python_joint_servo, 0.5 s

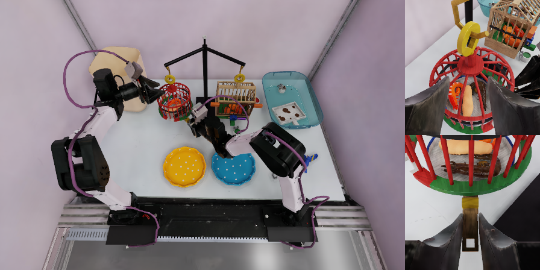R joints 46 120 60 48 3 0, 391 91 101, 72 67 -18, 68 -73 0, 17. L joints 6 95 69 12 64 13, 439 204 277, 53 -85 -8, -85 -53 -2, 45. Camera -123 9 849, 51 3 -86, 1 -100 -3
right.servo_j([0.804, 2.087, 1.050, 0.834, 0.059, -0.001])
right.gripper.move(0.017)
left.servo_j([0.113, 1.657, 1.196, 0.212, 1.117, 0.219])
left.gripper.move(0.045)

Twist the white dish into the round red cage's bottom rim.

right.servo_j([0.801, 2.085, 1.046, 0.828, 0.049, -0.005])
right.gripper.move(0.000)
left.servo_j([0.041, 1.715, 1.222, 0.270, 1.054, 0.180])
left.gripper.move(0.046)
